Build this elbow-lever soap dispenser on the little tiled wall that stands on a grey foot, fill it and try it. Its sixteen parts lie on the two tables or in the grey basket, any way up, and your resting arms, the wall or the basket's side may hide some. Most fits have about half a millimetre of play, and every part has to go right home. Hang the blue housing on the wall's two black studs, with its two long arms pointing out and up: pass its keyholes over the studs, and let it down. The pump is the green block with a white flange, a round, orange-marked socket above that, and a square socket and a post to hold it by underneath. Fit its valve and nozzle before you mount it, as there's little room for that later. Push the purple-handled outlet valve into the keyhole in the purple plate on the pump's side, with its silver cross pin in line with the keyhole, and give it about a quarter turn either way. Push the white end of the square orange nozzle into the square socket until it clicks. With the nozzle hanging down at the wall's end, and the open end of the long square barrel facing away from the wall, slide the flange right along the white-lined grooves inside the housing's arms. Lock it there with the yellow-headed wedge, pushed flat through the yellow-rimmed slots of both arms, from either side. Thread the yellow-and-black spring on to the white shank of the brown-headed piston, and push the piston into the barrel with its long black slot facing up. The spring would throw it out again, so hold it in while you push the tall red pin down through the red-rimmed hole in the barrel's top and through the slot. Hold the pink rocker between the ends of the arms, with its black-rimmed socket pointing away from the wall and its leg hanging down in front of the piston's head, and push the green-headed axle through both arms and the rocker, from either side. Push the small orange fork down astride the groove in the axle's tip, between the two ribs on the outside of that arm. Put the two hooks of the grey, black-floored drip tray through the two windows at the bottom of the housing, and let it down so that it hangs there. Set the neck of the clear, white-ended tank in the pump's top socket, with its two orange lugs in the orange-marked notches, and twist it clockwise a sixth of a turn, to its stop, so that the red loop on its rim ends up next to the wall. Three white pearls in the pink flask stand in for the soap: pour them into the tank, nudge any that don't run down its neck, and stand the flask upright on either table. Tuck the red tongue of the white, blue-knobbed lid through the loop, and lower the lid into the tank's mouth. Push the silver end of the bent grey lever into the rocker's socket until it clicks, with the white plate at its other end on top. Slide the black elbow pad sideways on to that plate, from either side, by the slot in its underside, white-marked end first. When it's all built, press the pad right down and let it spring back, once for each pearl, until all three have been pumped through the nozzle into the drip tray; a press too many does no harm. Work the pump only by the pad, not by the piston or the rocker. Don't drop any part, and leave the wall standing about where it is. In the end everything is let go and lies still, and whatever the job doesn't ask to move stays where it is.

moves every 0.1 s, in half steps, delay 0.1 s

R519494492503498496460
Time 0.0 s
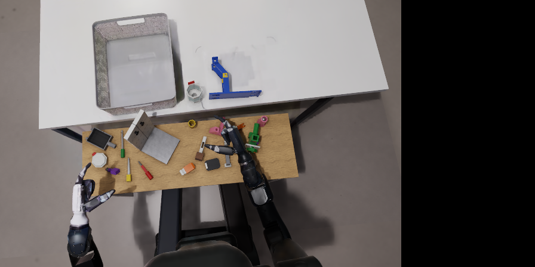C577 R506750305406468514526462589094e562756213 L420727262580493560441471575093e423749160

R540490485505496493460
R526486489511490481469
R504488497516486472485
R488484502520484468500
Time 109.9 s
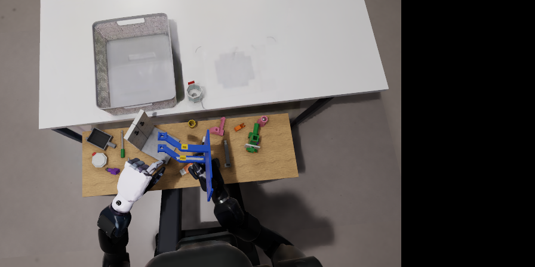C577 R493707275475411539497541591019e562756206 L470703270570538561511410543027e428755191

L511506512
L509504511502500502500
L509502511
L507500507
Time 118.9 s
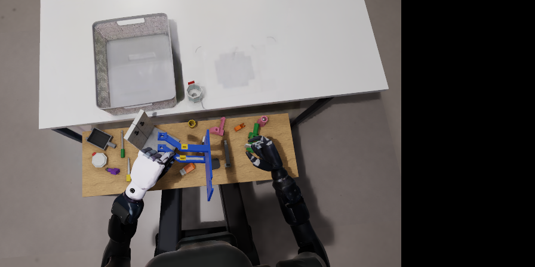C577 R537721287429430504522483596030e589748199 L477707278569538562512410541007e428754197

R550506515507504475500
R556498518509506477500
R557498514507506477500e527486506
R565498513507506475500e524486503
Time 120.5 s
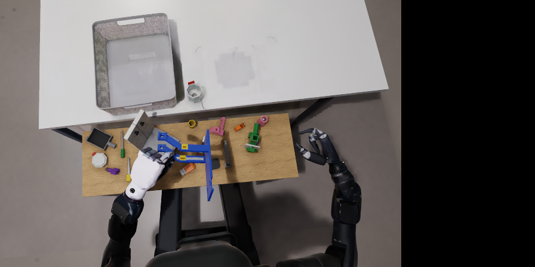C577 R573720292407466510523464590030e604739199 L477707278569538562512410541007e428754197

R516498502
R518496500501502496500e493506505
R516494500501502496500e489508505
R504498503
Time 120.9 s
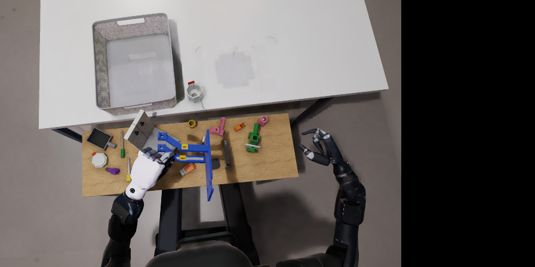C577 R577720291406469512523464590030e604739199 L477707278569538562512410541007e428754197

R496500501
R500496502
R500496502
R500496502
R500496502
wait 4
L491494481496504499497
L483488463492508497497
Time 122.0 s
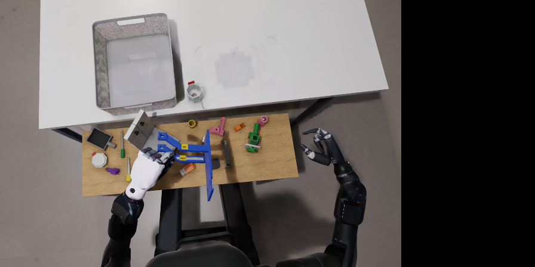C577 R576720292406469512523464590030e603740200 L477707277571537560512410542007e427754196

L500502468485516492497
L521518481478522487497
L534524484476524485497
L536524485476526485497
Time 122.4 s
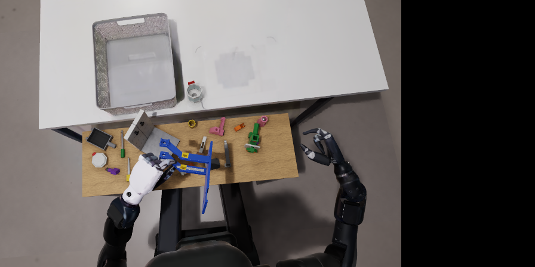C577 R576720292406469512523464590030e603740200 L479707272580537547511413549007e425753195

L523514491485516490497
L519512491487514492497
L524510485485516490497
L524512487485516490497
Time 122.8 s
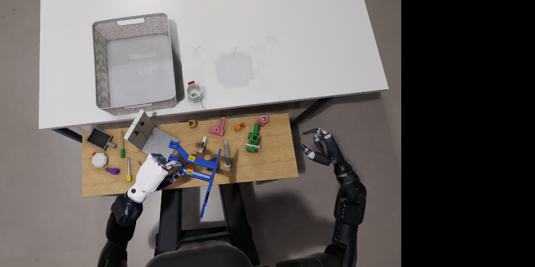C577 R576720292406469512523464590030e603740200 L484710269589534531511419558007e425753195

L515508494491510493497
L513506494493510495497
L513504490493512495497e493498505
L515506490493512495497
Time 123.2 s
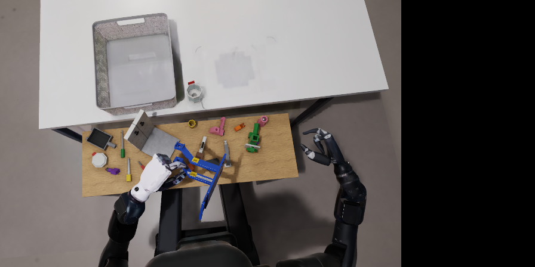C577 R576720292406469512523464590030e603740200 L487711267592531523511422562007e426754195

L515504490491512495497
L513504492491510495497
L511504493494508497497
L506504497496506499497
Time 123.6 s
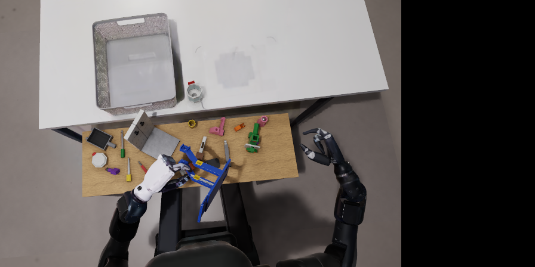C577 R576720292406469512523464590030e603740200 L489712266595528516512425565007e426754195

L504502499
hold
hold
hold
hold
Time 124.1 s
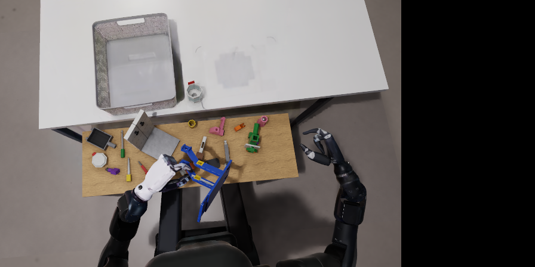C577 R576720292406469512523464590030e603740200 L490712266595528514512426566007e426753196

hold
hold
L512502489491510493497
L523504479482522483497
L528504475480526481497
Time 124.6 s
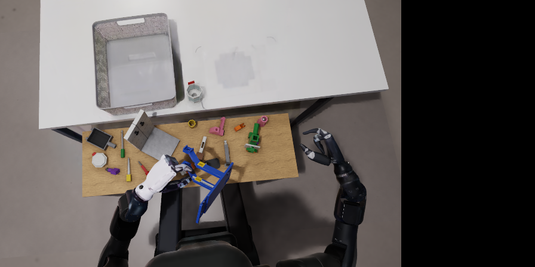C577 R576720292406469512523464590030e603740200 L492712263597523505514429569007e426754196

L528502475480526483497
L526498473480526481497
L524496475480526481497
L521496477480526481497
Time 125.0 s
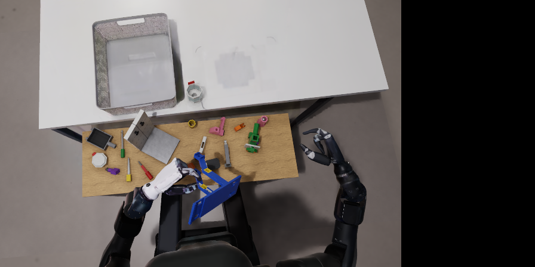C577 R576720292406469512523464590030e603740200 L497712258598509483519438576007e428754196

L519494476481526479497
L515490478483526479497
L515490478483526479497
L511488479481526479497
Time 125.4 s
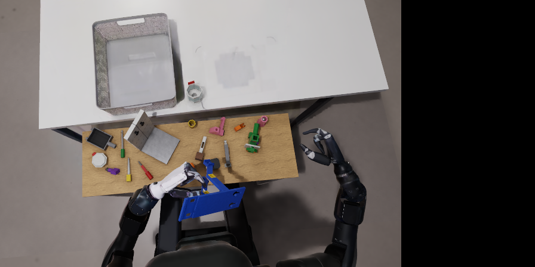C577 R576720292406469512523464590030e603740200 L500711254593491465525446581007e430754197

L509488479481526479497
L506488483481524479497
L506488485481524479497
L504488488481524479497
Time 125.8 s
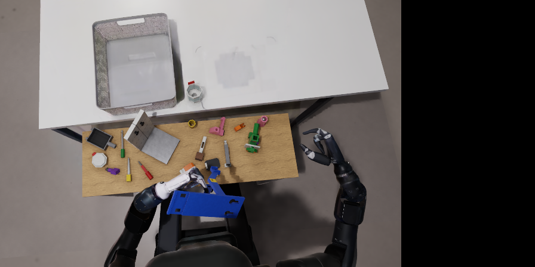C577 R576720292406469512523464590030e603740200 L501708250582471451532453582007e433755198

L501488490481524477497
L499488492481522477497e531506496
L499488494479522477497
L494488497479522475497
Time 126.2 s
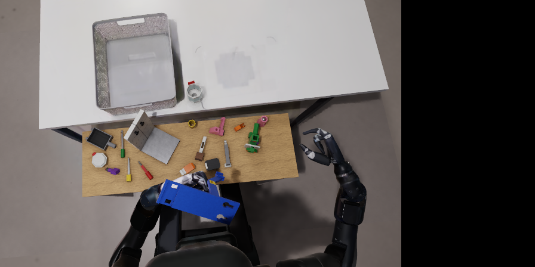C577 R576720292406469512523464590030e603740200 L501705248567451444539459582007e436755198

L492492501479522477497
L492492503479522477497
L489494505479522475497
L487494506477520475497
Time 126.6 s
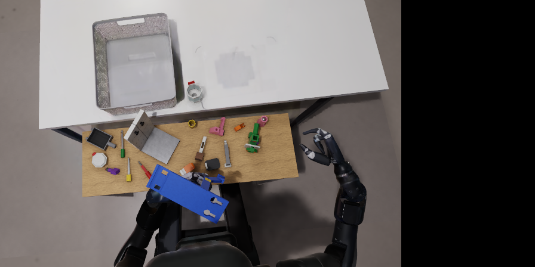C577 R576720292406469512523464590030e603740200 L498702248547432443545463581007e440756197

L487496510477520475497
L486500512479518475497
L486502516477518475497
L483504518477518473497
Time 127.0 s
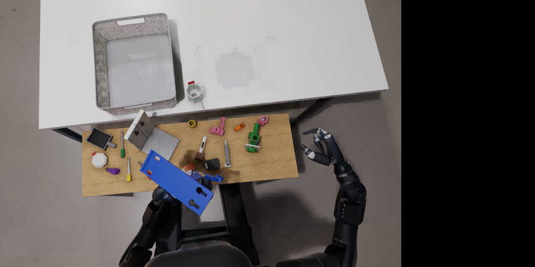C577 R576720292406469512523464590030e603740200 L495701251529419449549467581007e444756197

L483506520477516473497
L485510524477514473497
L482514526477514473497
L482518528475514472497
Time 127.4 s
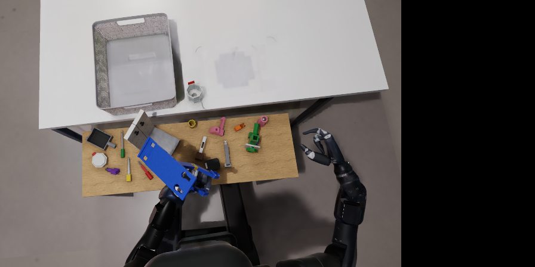C577 R576720292406469512523464590030e603740200 L490703256503407463552470580007e449757196

L482520530475512472497e506500499
L482526532475510472497e502500500
L486530532475510476497
L483534534475510476497
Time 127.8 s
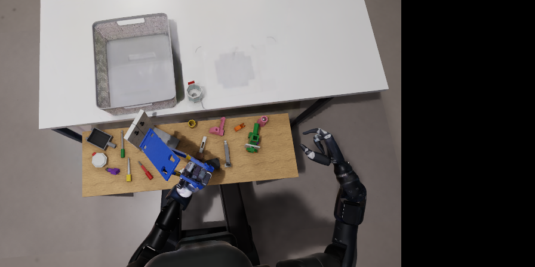C577 R576720292406469512523464590030e603740200 L485707263482403482553475581007e452757195

L485538534475508474497
L483546536471506474497e508500499
L481548534471504474497e502500500
L490552531473504478497
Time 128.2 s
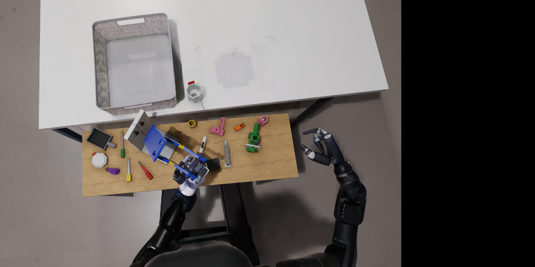C577 R576720292406469512523464590030e603740200 L481716271462408502552480583007e455756195

L488556533473502478497
L488560531471500476497
L488566529471500478497e510500499
L494544517482500487497e493500507
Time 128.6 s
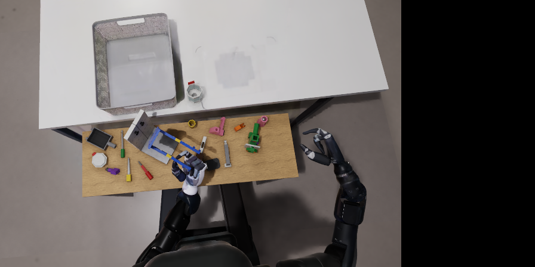C577 R576720292406469512523464590030e603740200 L477726277448417518550487585007e457756194

L498540512483500492497
L492542515482498485497
L492544513482496487497
L492536511485498492497e497500504
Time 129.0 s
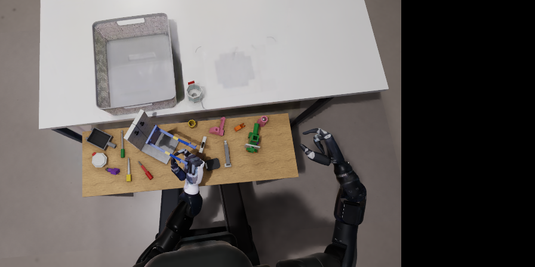C577 R576720292406469512523464590030e603740200 L475736281439426530548495587007e457756194

L488530511489498492497e487500508
L491522509492498497497
L493512505494498499497
L491504505
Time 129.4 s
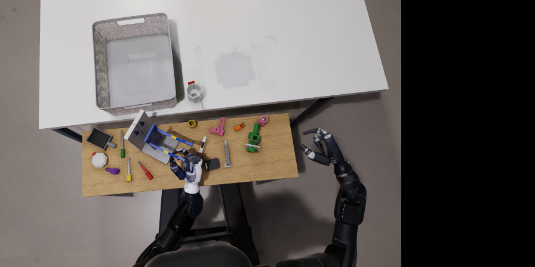C577 R576720292406469512523464590030e603740200 L473741283435432534547499588007e457756195

L487500506
L485500506e474500513
L483498508e472500516
L487492506
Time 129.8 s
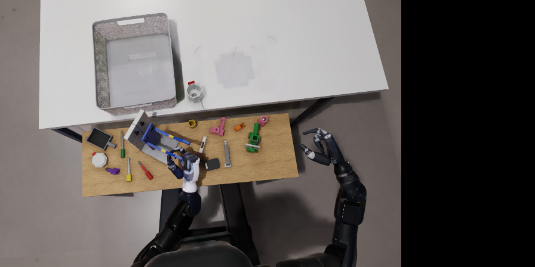C577 R576720292406469512523464590030e603740200 L470742284435433535547501588007e455756196

L489492505
L494496501
hold
hold
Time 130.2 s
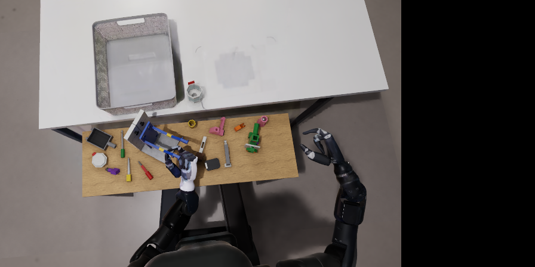C577 R576720292406469512523464590030e603740200 L469742285435432535547501588007e452756197

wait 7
L492494503500502500497
L483488506498504502497
L483492508
L483498506
L487504506
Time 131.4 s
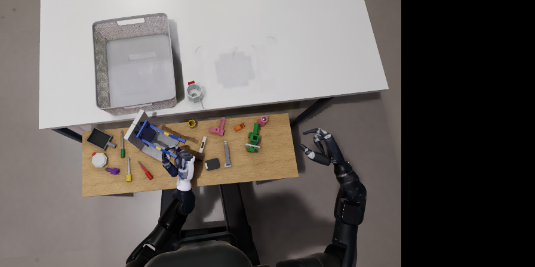C577 R576720292406469512523464590030e603740200 L466739285436431536548501588007e449756197

L495502505
L499502504
L501502504
L502502502
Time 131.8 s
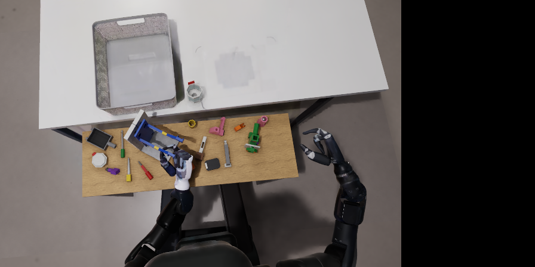C577 R576720292406469512523464590030e603740200 L465739286437431535548501588007e448756197

L502504502
L502504502
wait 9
L496498501
L493498505500502498497
